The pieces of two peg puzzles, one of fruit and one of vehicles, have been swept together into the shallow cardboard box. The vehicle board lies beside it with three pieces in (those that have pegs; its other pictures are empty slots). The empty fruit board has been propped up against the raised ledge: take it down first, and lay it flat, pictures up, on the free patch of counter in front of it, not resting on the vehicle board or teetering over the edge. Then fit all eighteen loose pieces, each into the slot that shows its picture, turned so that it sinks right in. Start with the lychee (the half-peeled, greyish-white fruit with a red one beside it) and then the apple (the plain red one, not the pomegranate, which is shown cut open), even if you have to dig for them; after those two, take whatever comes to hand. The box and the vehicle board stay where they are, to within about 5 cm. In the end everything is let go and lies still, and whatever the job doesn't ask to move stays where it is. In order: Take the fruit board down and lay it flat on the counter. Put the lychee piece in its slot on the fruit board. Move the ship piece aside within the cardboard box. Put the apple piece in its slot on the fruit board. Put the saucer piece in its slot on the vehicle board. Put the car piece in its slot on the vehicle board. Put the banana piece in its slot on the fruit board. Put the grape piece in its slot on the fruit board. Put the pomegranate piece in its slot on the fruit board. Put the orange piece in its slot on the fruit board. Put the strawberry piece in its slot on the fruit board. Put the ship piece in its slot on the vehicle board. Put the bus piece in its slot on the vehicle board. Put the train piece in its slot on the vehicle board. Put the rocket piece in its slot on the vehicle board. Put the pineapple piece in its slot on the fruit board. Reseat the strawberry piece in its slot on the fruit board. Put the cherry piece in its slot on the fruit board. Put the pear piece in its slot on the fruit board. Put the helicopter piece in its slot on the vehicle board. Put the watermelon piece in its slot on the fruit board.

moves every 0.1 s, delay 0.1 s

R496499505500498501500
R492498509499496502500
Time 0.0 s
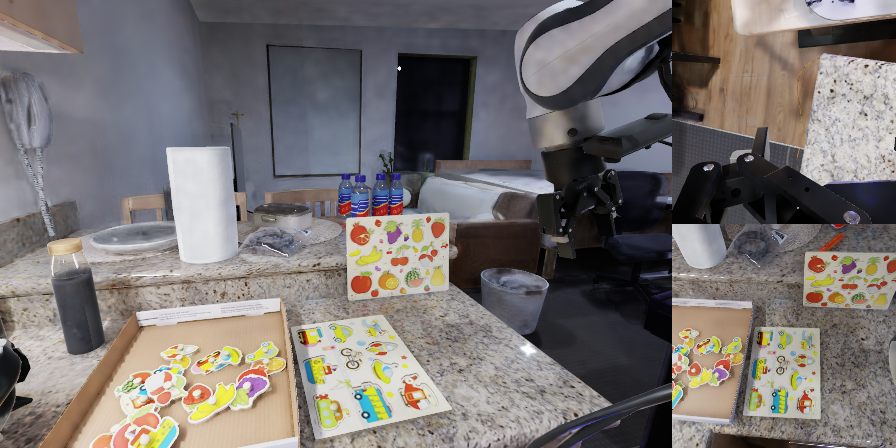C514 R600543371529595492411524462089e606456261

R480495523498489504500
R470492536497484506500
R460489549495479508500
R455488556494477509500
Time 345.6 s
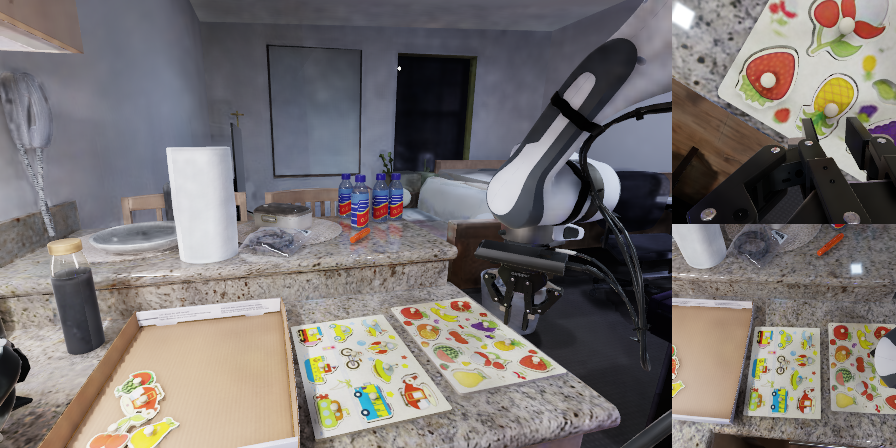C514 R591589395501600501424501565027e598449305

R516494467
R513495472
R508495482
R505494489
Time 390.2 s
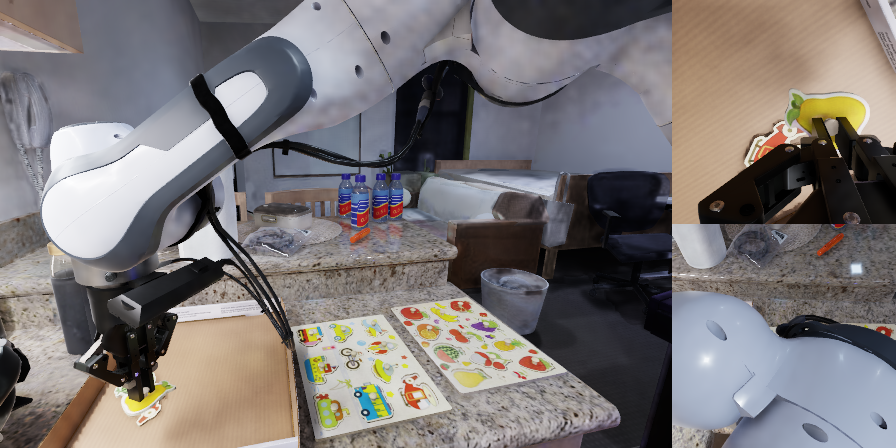C514 R433585346500600500467500406012e543475323

R498502500
R498502500
R498502500
R498502500
R498502500
R498502501
R498501501
R498500501
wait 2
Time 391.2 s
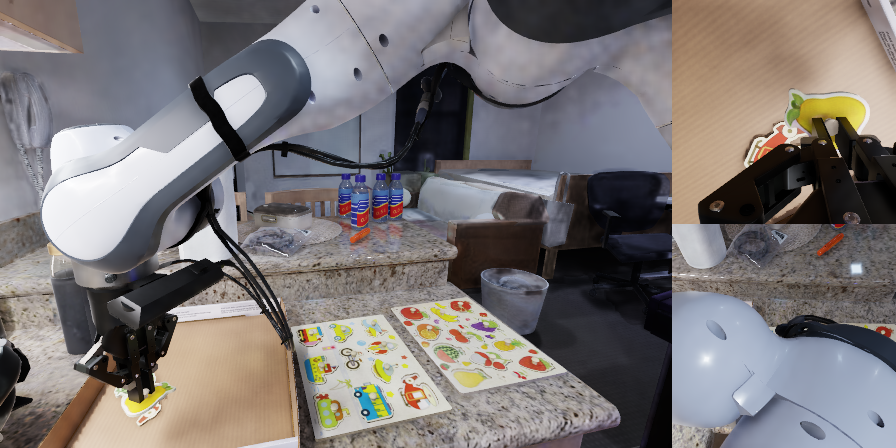C514 R433585346500600500467499406012e542475323

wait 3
R507500501501501500490
R513500503
R533500507501504500490
R552500512501507500490
R572498516501510500490
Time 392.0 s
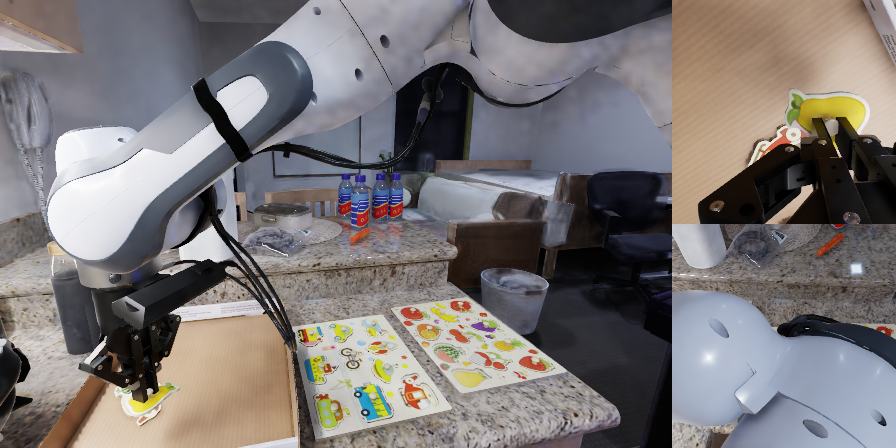C514 R435586347501600499465499406012e544474324

R586495518501511501490
R596493518502512501490
R600493517503512501490
R602493516503512501490
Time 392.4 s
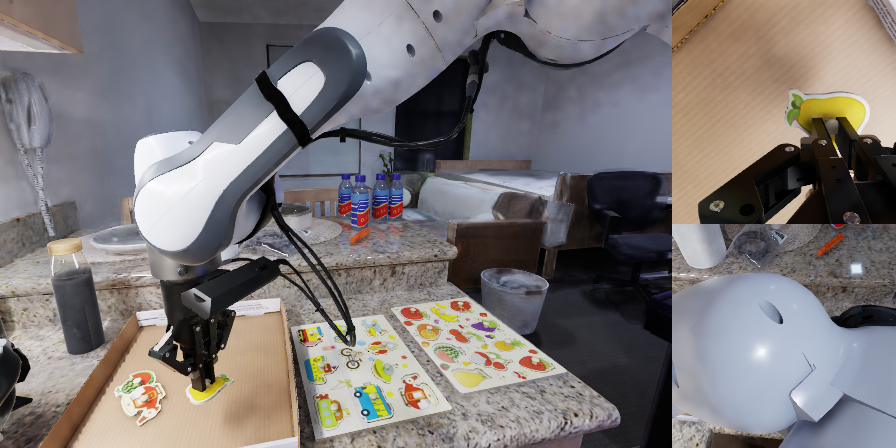C514 R455587353502600497456498410012e554466322

R602494515504512502490
R602494515504511502490
R602495515504511502490
R601495515504511502490
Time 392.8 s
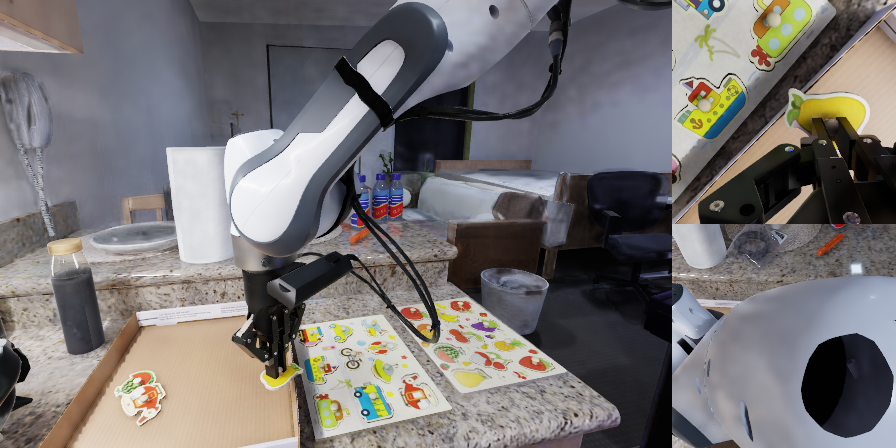C514 R481586359503600497445499416012e568456316

R599495516504512502490
R598496516504512502490
R597497515504512502490
R596499514504511502490
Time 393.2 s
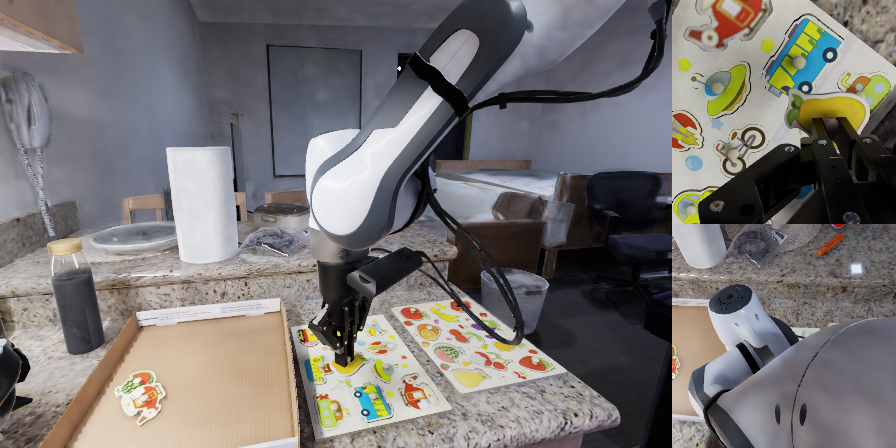C514 R507586365503600497436499423012e579451307

R594501514504511502490
R592504513504511502490
R591507513504512502490
R583512511504511502490
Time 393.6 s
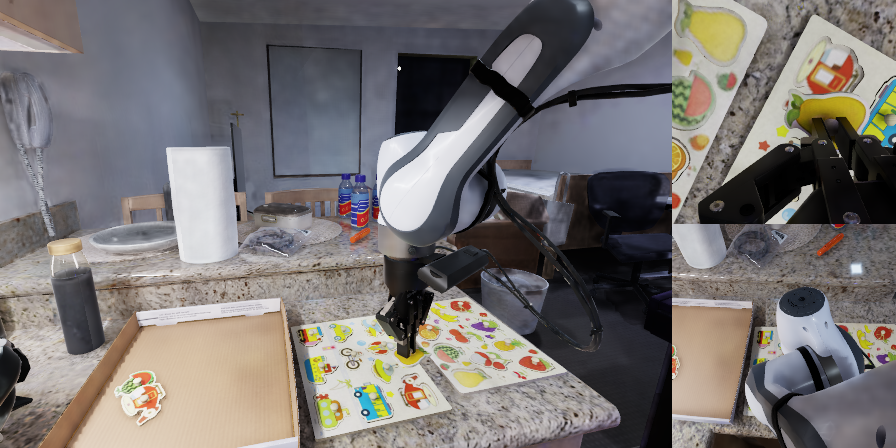C514 R534587372503600497427500431012e588449301

R576516510504509502490
R558522506504506501490
R544527503504504500490
R526525500504502500490
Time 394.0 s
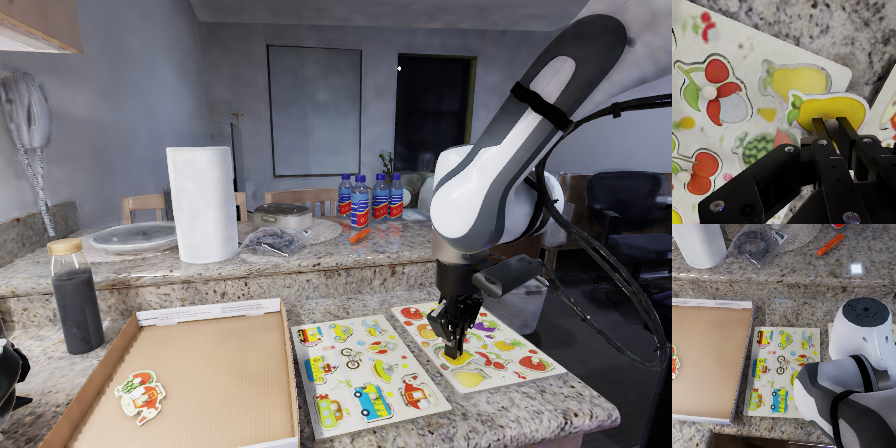C514 R554592376502600497421499439012e592448299

R515524498503501500490
R509517498
R508510499
R507506499503499500490
